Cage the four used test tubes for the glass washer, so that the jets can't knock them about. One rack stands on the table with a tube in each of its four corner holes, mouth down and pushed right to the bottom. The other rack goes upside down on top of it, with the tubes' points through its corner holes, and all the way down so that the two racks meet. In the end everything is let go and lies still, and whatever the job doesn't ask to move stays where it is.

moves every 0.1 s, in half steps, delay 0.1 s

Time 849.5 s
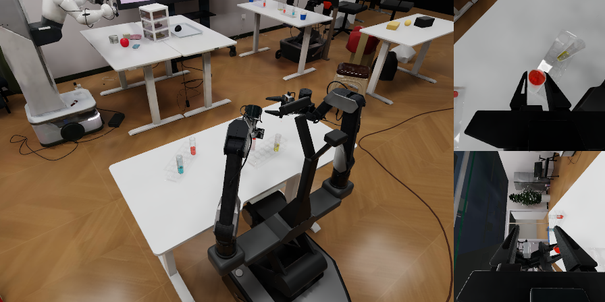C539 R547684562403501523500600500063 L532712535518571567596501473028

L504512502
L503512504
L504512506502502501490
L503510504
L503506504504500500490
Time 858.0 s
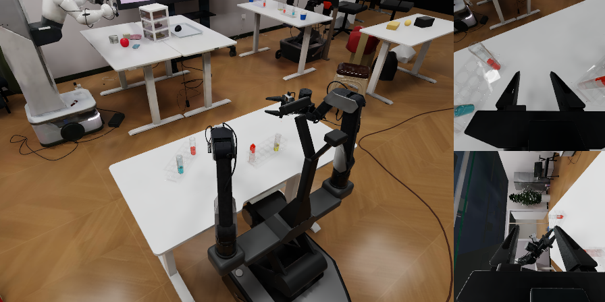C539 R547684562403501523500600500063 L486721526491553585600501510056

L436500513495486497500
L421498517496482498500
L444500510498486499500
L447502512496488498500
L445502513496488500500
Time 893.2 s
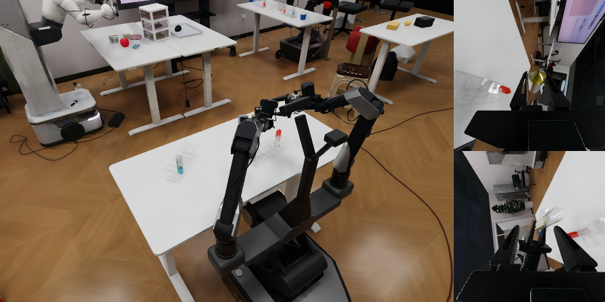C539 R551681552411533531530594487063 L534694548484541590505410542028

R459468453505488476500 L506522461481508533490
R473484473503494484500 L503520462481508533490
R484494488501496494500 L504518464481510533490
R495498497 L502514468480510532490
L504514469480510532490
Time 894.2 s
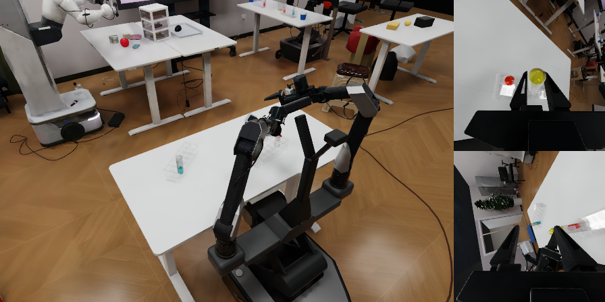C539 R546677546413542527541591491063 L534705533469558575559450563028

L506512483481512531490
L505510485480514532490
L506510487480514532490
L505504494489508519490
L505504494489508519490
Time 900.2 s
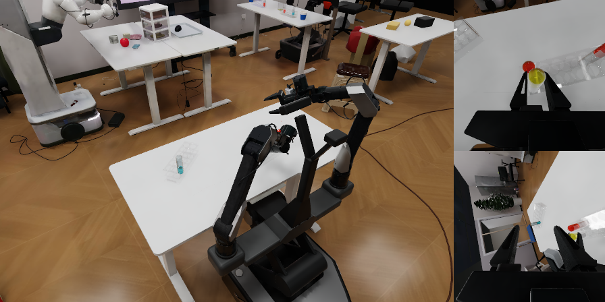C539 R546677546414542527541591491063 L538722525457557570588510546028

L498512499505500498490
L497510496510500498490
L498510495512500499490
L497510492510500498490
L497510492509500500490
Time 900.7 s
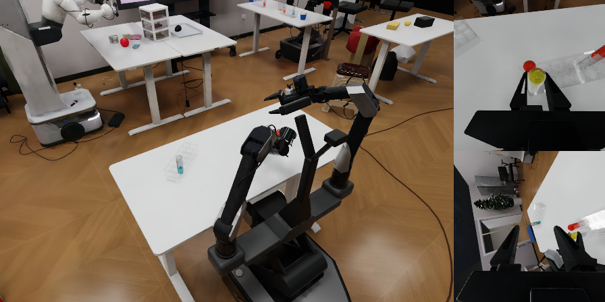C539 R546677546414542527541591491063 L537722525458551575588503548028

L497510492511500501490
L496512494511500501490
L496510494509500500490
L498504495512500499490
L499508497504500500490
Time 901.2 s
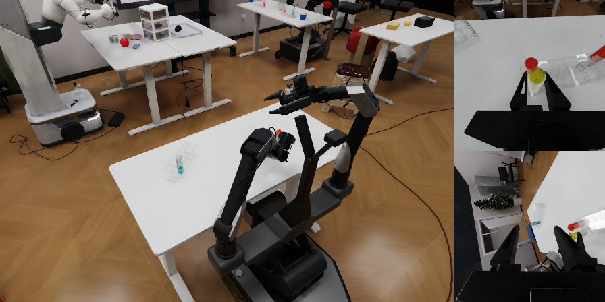C539 R546677546414542527541591491063 L537724524458544579588499548028

L500510500498500499490
L499510502
L499514502495500502490
L500516500
L498514499
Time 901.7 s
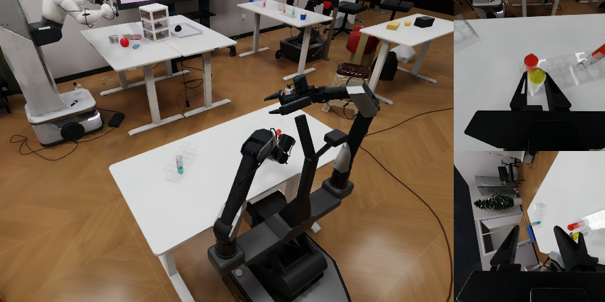C539 R546677546414542527541591491063 L537726524458545579588501547028

L498514499496500498490
L499516502
L499514502
L500508500
L500506500
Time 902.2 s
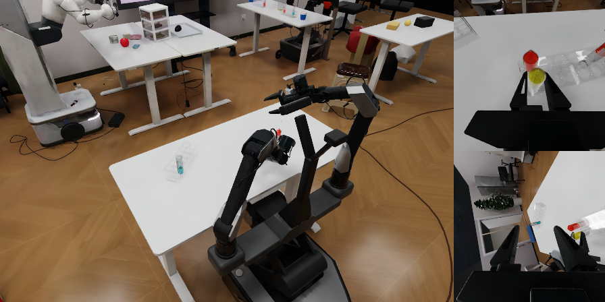C539 R546677546414542527541591491063 L537728524458546578588501547028

L500506500
L500506500
L500506500
L500506500
L500506500
L500506500
L500506500
L500504500
L500504500
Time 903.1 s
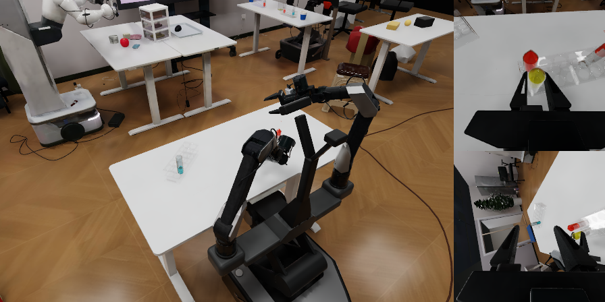C539 R546677546414542527541591491063 L537728524458546578588500547028

L500504500
L500504500
L500504500497500501514
L500504500497500501513
L500504500499500502511
L496488500
L496488500
L496488500
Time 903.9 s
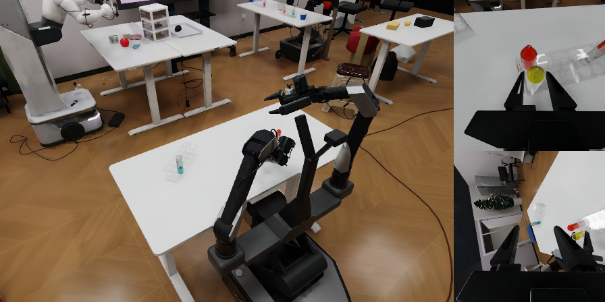C539 R546677546414542527541591491063 L538730524459547578589501546039

L501484494
L505480489
L512464475
L519450461
L498448454502502496517
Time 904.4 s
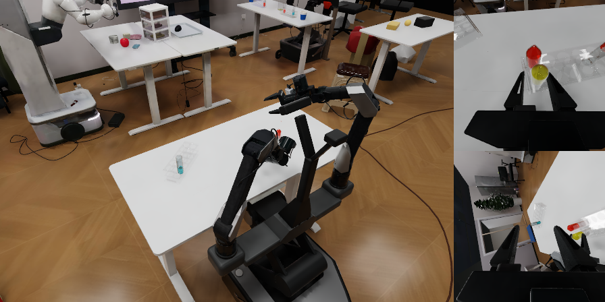C539 R546677546414542527541591491063 L538726519456547576588503548039

L473452455502502496517
L462466464501500498510
L452474470
L442478469500498496500
L432476466
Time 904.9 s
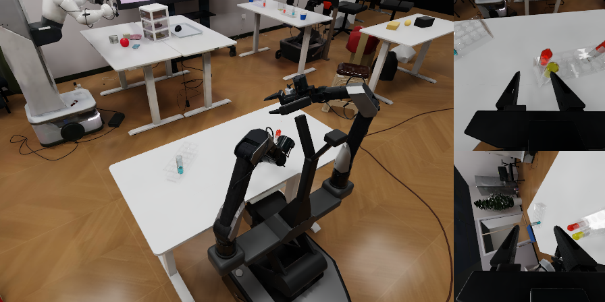C539 R546677546414542527541591491063 L529720510457549576588502547056

L451478478
L451482478502500496500
L443482476500500496500
L428478474
L449480482
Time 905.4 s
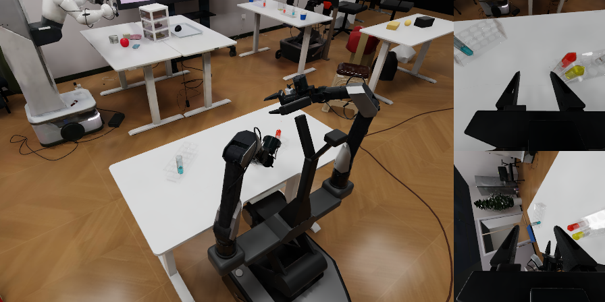C539 R546677546414542527541591491063 L515716503458550576588502548056

L448486483502498496500
L440488482
L424484478502496496500
L445484484
L444488488
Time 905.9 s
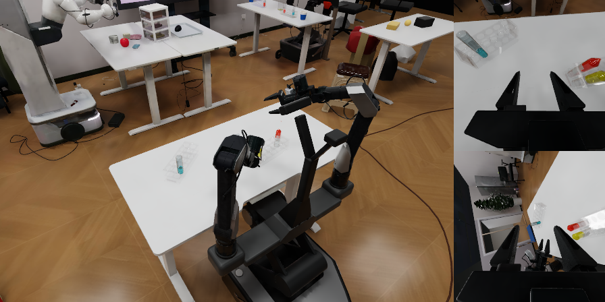C539 R546677546414542527541591491063 L501714498457552574587501549056

L436492491501498498500
L420490485
L443488490502496496500
L441492493
L433496496
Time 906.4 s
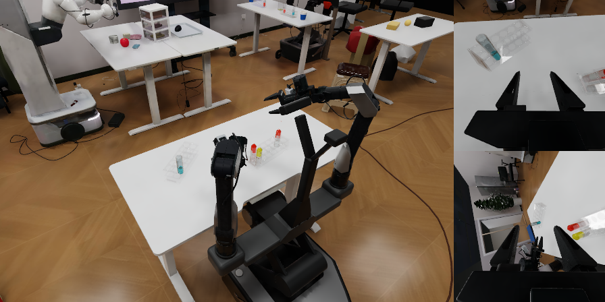C539 R546677546414542527541591491063 L488714496459554574588501548056

L417496493501496498500
L441494493
L439496497503494499500
L434500503
L417502501501496498500
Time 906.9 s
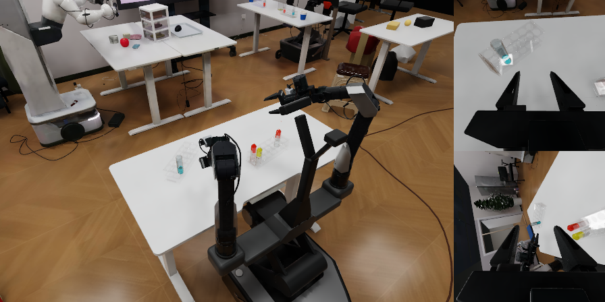C539 R546677546414542527541591491063 L472715495459555573587500549056

L439504501
L440504504
L440506508502498501500
L436508509
L449506508500496500500
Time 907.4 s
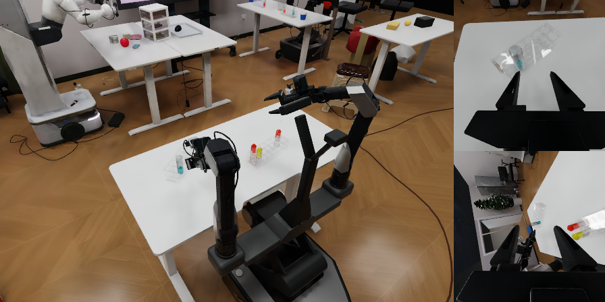C539 R546677546414542527541591491063 L458718495459557571587500550056

L460502509
L467500508
L474502507
L479498507
L480498508
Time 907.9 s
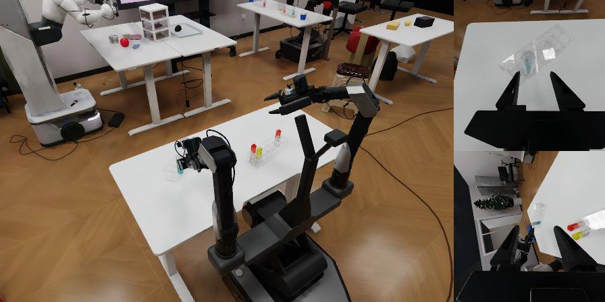C539 R546677546414542527541591491063 L451720496458558570586500551056

L481498506
L481498506500500500500
L483498507
L488496507
L494498504
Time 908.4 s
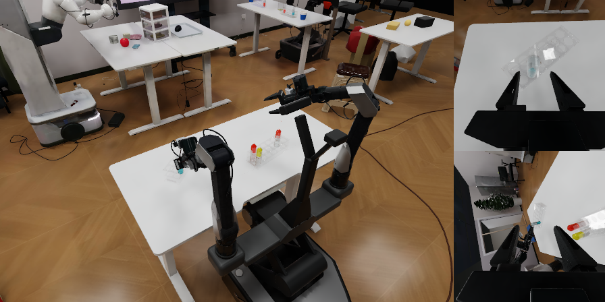C539 R546677546414542527541591491063 L447720497458558570586500551056

L496496503
L499496502
L499496502
L498496504
L498496504
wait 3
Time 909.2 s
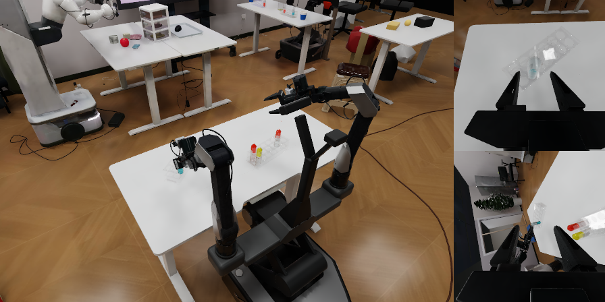C539 R546677546414542527541591491063 L447720498458558570586500551056

L494510513
L487516522
L489518519
L491514518
L492510516
L492510516
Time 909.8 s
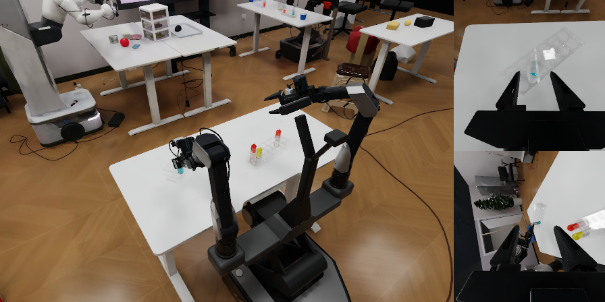C539 R546677546414542527541591491063 L445723502458558570586500551056

L491510513
L494506513
L495506511
L495506511
L495508511
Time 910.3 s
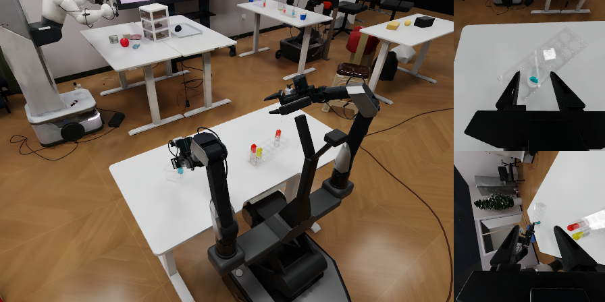C539 R546677546414542527541591491063 L443725504459558570586500551056

L496504507502500501460
L500500504502500501460
L501498503500500500460
L502500501500500500472
L500500500500500500472
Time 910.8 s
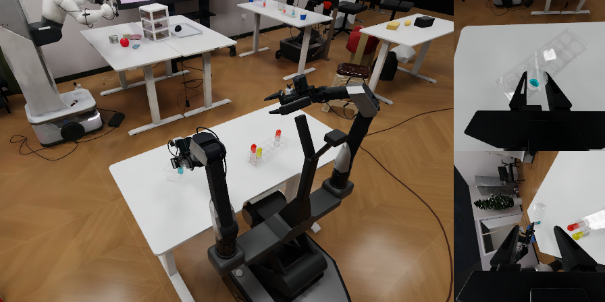C539 R546677546414542527541591491063 L442726505458557570586500551029

L500500500500500500472
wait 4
R480504499500496500500 L500484500
R460508496500492500500 L500468500
R436512495501488498500 L500446500
R426514492501486498500 L499428502
R438510494500488500500 L499436502
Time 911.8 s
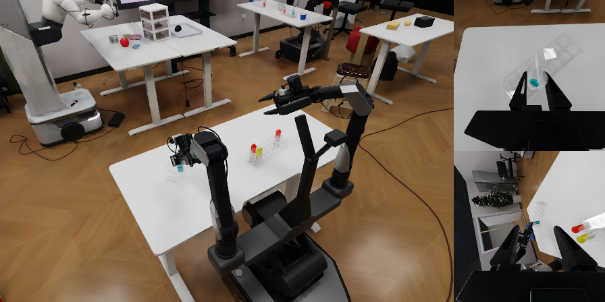C539 R536678545412542522542590494063 L443719505459559569586500551029

R464508496500492500500 L501432503
R479502498 L504428502
R489496499 L518430509511498492490
R495496497 L531442515518494482490
L548466521519496474490
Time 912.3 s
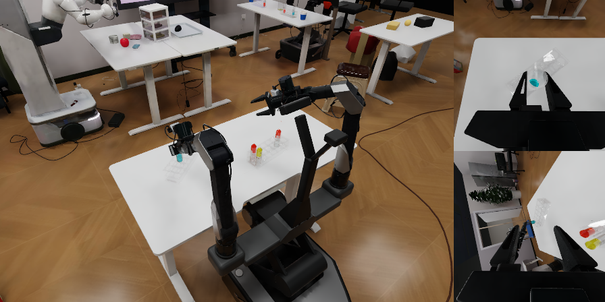C539 R531679545412542519542590495063 L444705506460557572584492554029

L557476526523496471490
L560480527524494469490
L561480526524496469490
L559480525524496469490
L559480525524494469490
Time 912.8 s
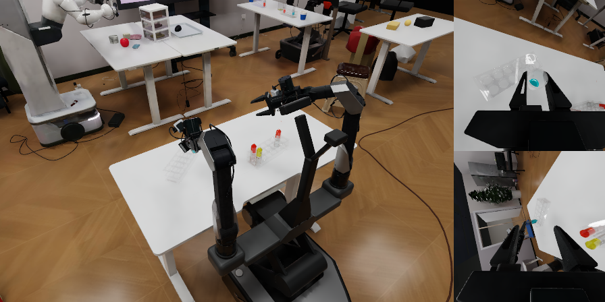C539 R531679545411542519542590495063 L457701513470552580573458554029

L560480527524494469490
L559480525526496470490
L559480525526494470490
L557482524523494471490
L559482525523496471490
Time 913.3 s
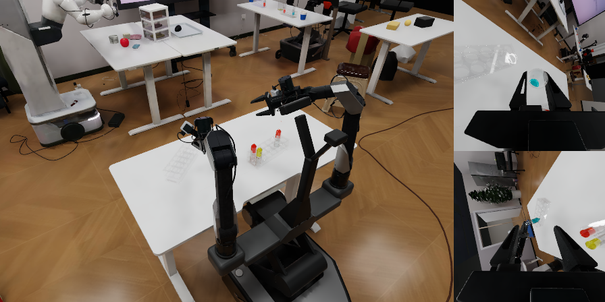C539 R531679544411542519542590496063 L471697519478541588553429546029

L559484525524494469490
L559486525524494469490
L561488526522494469490
L559488525522494469490
L561488526524496469490
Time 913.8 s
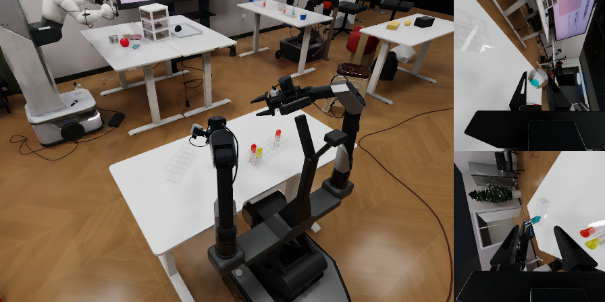C539 R531679544411542519542590496063 L484693525481527594527409532029

L559488525524496469490
L559490525522494469490
L558488526522494469490
L561488526522494469490
R495502502 L559488525521494470490
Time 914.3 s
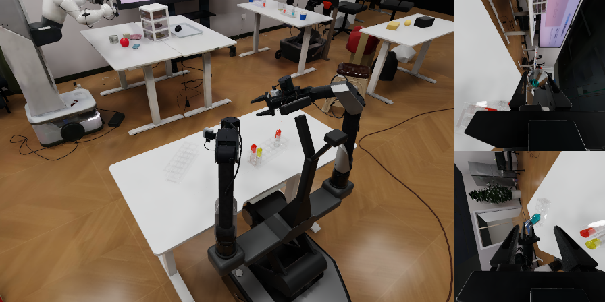C539 R531679544411542519542590496063 L497690531480513597498401513029

R492504503 L554488522519496474490
R490506502 L540490518516498481490
R485508504 L531492515512498486490
R480508504 L527492513512498486490
R479512506 L526490511511498487490
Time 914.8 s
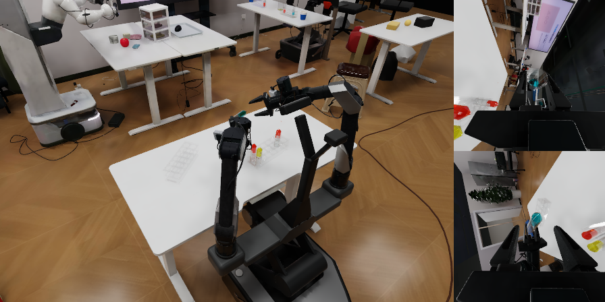C539 R528681545411542519542591496063 L506688535479504598480402500029

R483510503 L521494508507498490490
R485506504 L517494506507498490490
R487504503 L513492506508498493490
R487504503 L514494507505498494490
R487506503 L514494507506498492490
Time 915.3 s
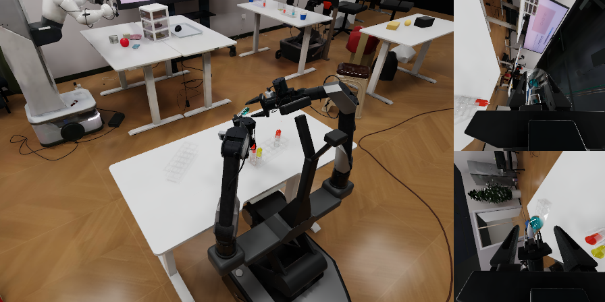C539 R524682546411542519542590496063 L510687537477501597473404494029

R490506502 L513494504505500494490
R495504502 L508496502
L502496501
hold
hold
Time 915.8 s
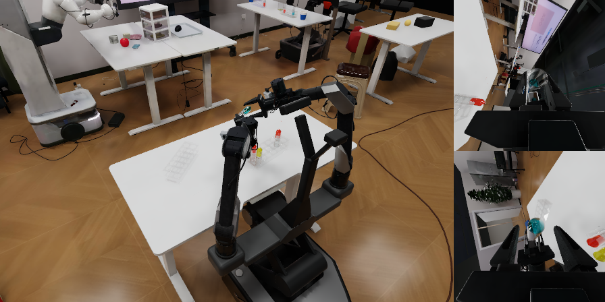C539 R523683546411542518542590496063 L511687538477499597471405493029

hold
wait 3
R495500502
R488500505
R486502506
R486504506
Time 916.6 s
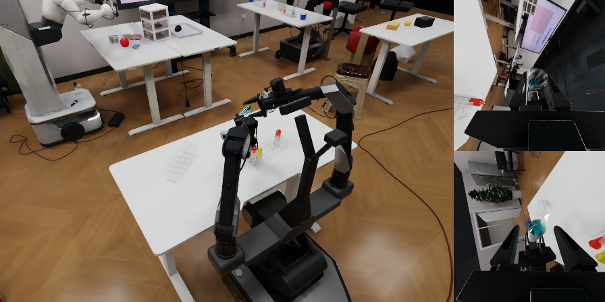C539 R521683547411542519542591496063 L511686538477499597471405492029

R491504505
R496502503498498499460
R500500500500498500460
R500500500500500500460
R502502501500500500469
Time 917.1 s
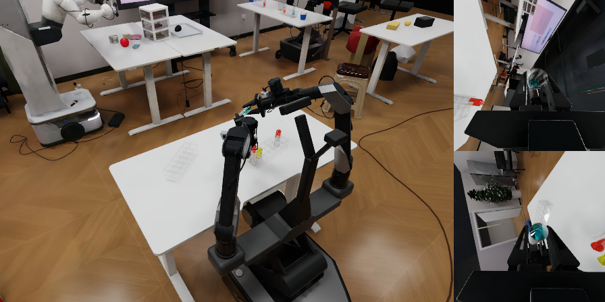C539 R520683547411542518542590496028 L511686538477499597471405492029

R502500501500500500472
R499498502500500500472
R499498502500500500472
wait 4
L500502500500500500528
L501502498500500500528
L500502500500500500524
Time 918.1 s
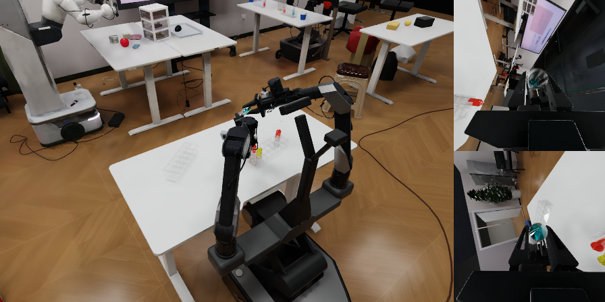C539 R520683547411543518543590496028 L511686538477499597471405492051

L502500501500500500506
hold
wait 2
L503500490
L503500479
R509500500504500497490 L510498453
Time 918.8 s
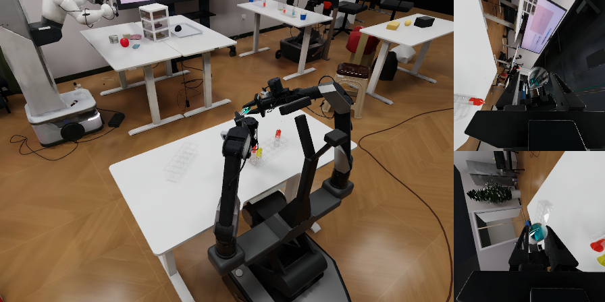C539 R520683547411543518543590496028 L512688536477500597471405493056

R515500501505498494490 L515492434
R514500503504498495490 L512492448
R533496510513498486490 L510494458
R552498512522496477490 L507496459
R565500517527496473490 L508494470
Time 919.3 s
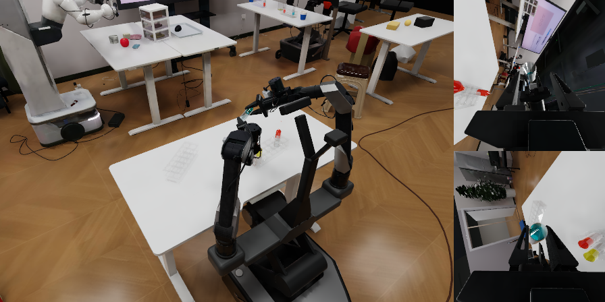C539 R526685548416551519553584506028 L515688525476500597470405493056

R566502519527494473490 L504492487
R569512518527494473490 L500494496
R569518518528496471490 L497494496
R572526517528496471490 L496494498
R570534517526496470490 L496494498
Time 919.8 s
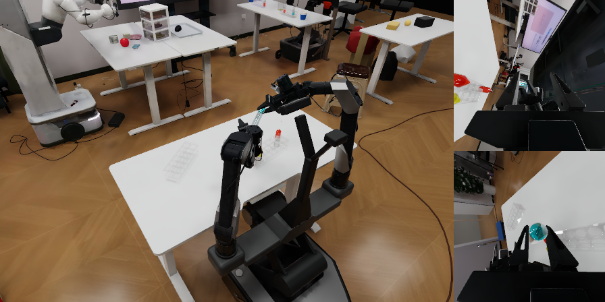C539 R542688552429564529570565530028 L515687523477500597470405492056

R570540517526496470490 L498496499
R569544514526494470490 L498496499
R547530510514498480490
R543532508513498482490
R547538512520496478490
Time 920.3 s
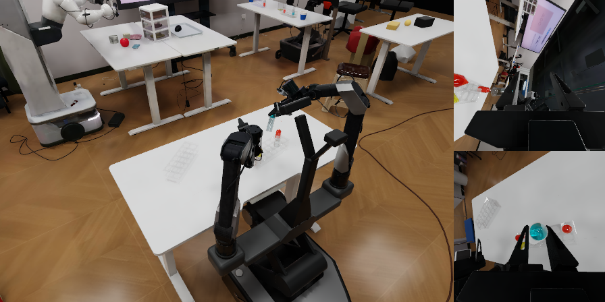C539 R555696556441571539580542543028 L515686523477499597470405492056

R547538510516498481490
R539534508513498486490
R532530507513498486490
R530528506511500487490
R524522505509498491490
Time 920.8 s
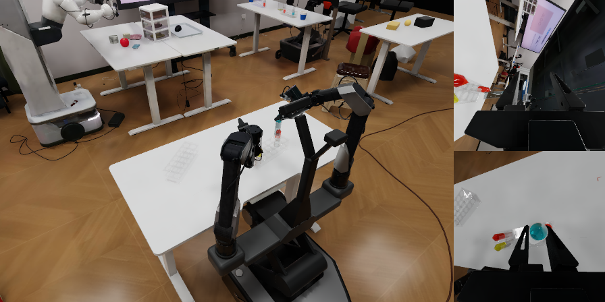C539 R564705558450574546583525550028 L515686523477499597470405492056

R522518504508498493490
R518514504505500494490
R512508503504502495490
R510508503504500495490
R511510501504500495490
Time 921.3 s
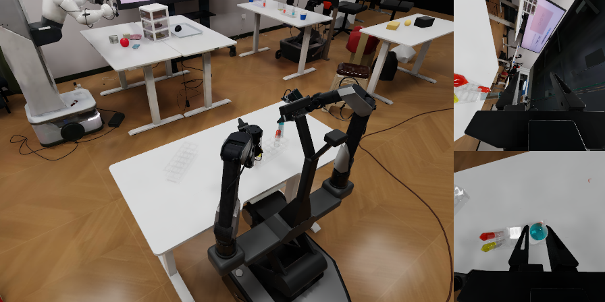C539 R567708558453574549583519552028 L515686523477499597470405492056

R514512503504500495490
R514512503504500495490
R510508503
R504502500
R504500502
